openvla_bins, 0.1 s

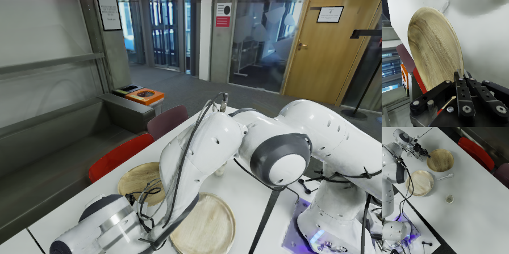R -210 303 713, 18 9 98, -16 98 -6, 3. Camera 717, 1 -86 -52

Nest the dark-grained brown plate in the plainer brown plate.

128 128 128 128 128 128 0
